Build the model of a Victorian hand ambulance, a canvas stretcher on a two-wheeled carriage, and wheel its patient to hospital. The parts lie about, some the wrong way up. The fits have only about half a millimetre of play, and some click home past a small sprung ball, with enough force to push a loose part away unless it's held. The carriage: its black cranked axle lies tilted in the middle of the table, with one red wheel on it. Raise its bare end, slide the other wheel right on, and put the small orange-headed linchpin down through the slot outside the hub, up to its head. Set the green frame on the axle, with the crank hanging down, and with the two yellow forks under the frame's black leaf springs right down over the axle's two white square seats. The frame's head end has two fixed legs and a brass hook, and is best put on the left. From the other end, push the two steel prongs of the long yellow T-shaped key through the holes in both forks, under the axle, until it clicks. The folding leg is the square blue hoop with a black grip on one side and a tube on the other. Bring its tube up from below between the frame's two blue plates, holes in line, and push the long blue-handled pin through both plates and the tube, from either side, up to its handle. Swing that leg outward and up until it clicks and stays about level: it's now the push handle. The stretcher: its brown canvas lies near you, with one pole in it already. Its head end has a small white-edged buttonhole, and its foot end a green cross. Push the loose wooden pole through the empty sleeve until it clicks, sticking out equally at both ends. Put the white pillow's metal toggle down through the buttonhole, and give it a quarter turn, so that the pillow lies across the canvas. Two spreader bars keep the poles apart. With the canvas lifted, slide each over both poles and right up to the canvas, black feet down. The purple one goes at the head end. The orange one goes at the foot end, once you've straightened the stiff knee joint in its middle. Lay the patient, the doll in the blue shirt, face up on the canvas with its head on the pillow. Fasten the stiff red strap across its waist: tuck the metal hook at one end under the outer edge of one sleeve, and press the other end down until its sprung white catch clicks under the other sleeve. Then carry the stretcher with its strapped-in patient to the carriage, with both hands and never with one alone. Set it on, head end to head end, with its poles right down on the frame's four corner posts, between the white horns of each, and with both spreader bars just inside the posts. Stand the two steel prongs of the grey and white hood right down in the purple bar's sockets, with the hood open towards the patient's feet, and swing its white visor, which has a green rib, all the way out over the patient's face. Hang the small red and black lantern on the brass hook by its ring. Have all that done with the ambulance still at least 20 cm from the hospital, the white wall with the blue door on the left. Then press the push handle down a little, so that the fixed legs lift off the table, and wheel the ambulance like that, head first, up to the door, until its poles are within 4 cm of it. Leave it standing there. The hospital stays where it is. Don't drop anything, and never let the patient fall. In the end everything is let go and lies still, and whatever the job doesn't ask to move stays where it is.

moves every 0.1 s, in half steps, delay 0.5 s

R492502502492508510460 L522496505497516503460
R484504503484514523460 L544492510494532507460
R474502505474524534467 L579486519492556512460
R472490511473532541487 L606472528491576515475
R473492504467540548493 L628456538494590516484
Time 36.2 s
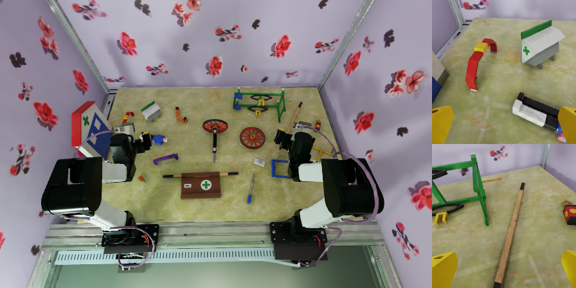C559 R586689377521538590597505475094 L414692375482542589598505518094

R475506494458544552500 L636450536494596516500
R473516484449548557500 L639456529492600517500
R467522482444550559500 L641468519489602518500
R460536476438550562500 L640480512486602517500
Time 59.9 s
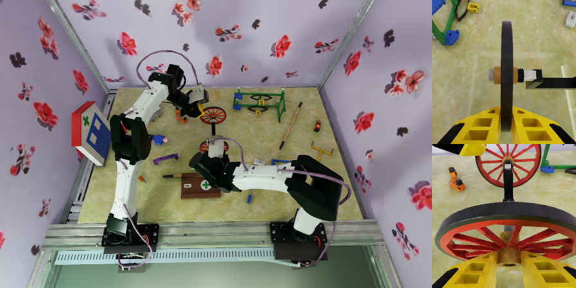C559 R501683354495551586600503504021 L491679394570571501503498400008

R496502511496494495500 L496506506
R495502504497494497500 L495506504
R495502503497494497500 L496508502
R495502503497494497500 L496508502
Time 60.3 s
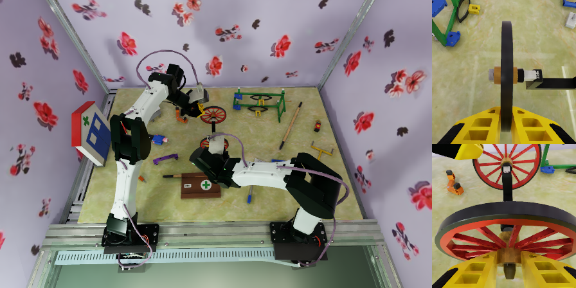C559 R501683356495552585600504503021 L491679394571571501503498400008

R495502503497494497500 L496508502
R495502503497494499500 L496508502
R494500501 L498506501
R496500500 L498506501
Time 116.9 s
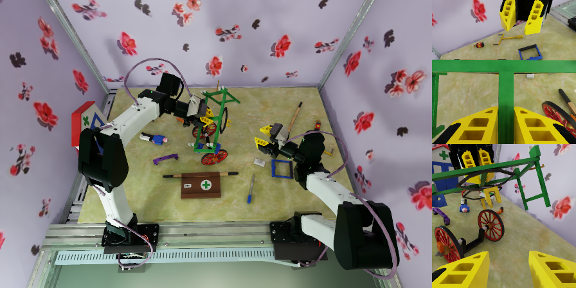C559 R546662355427512568565480573035 L501656368592540494481529406012

R646654435427596514500 L503494501
R643654428428596516500 L503494501
R639648425432594516500 L501496502
R635638420436592514500 L501496502
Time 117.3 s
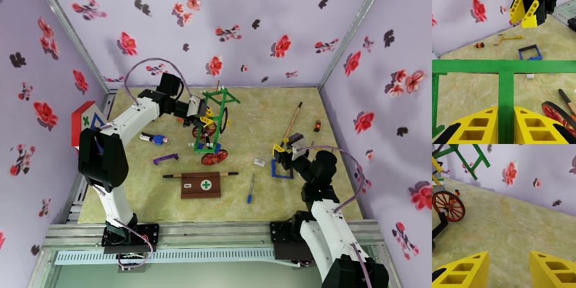C559 R567670350464523590592493538035 L501656368592539493481529406012

R611620427446578512500 L501496502
R587602436454564510500 L501496502
R550570451468542508500 L501496502
R527548463480526505500
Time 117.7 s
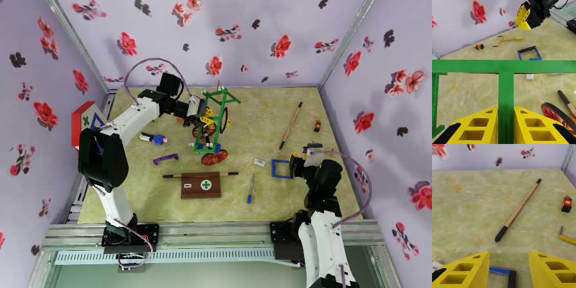C559 R589683344506544590600502492035 L501656367592539493480529406012

R512530474488514503500
R506526480491508504500
R504526480491506504500
R502526481491506504500
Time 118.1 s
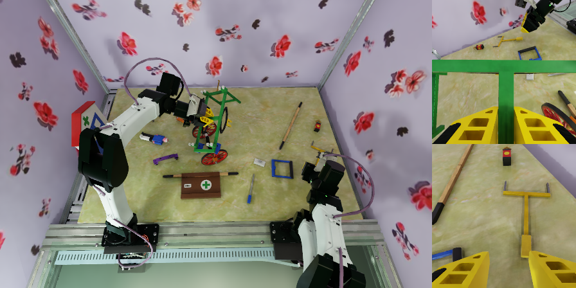C559 R604696337531563571591501459035 L501655368592539493480530407012

R499526483491504504500
R498522486491502504500
R498516490493500503500
R498510492
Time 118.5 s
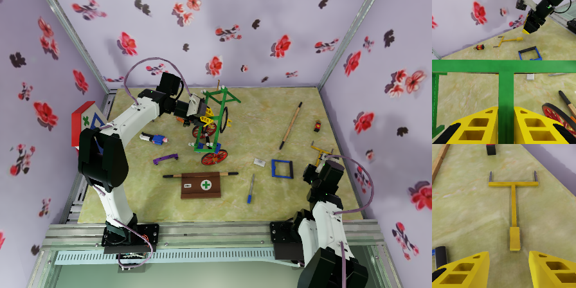C559 R605696336534564569589500455035 L502655368592538493480530407012

R497508493
R496508495
R495504498
R496502500
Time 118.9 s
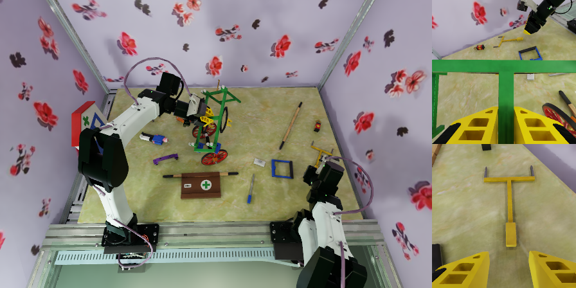C559 R606698335535565567588500453035 L502655368592538493480530407012

hold
hold
hold
hold
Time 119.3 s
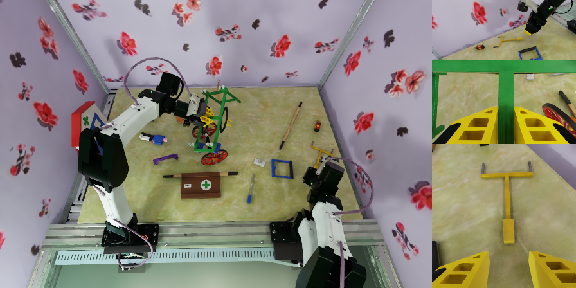C559 R606699334535566566588500453035 L502655368592538493480530407012

R506512513
R513524523
R519530531
R523516540509500496500
R525490546516500492500
R525478550522498490500
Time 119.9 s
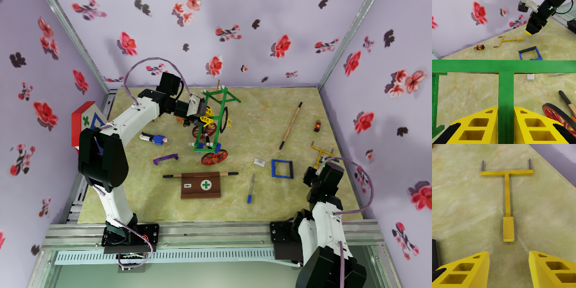C559 R606700334535567565588500453035 L502655368592538493480530407012

R523480545518498492500
R521484541516498492500
R515484533514498491500
R513488529510498493500
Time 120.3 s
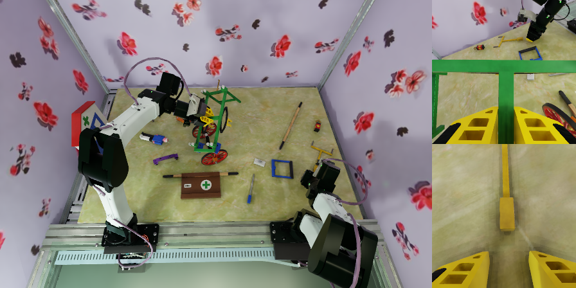C559 R606710335532574559588500452035 L502655368592538493480530407012

R514492525509498496500
R514496526507498497500
R513498523
R508498518
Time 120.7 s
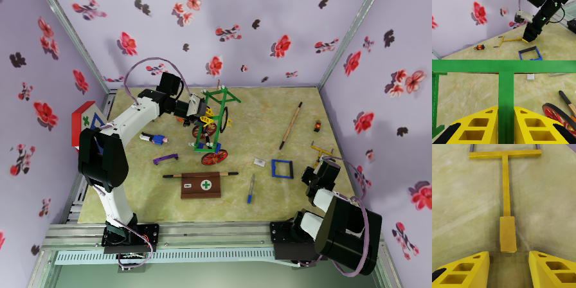C559 R608710338534571562588500452035 L502655368592538493480530407012

R503498512
R503498507
R503498507
R503498507
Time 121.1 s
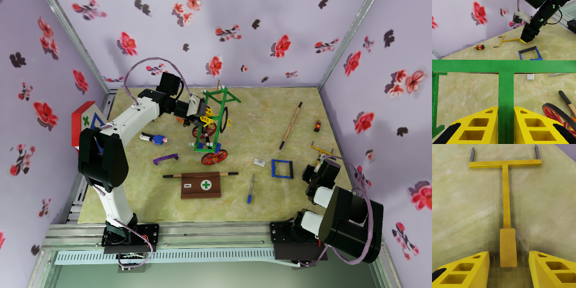C559 R610710341535568564588500452035 L502655368592538493480530407012

R502498508
R500498504
hold
hold
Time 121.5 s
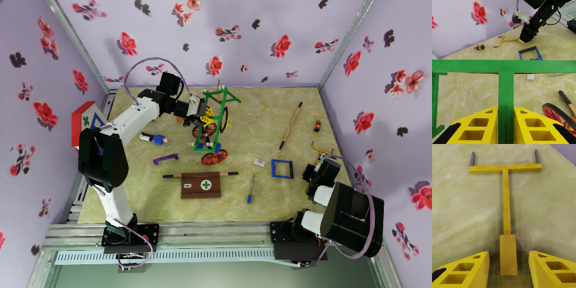C559 R610710342535568565588500453035 L502655368592538493480530407012

hold
R501498502500500500464
R501498502500500500464
R501498502500500500486
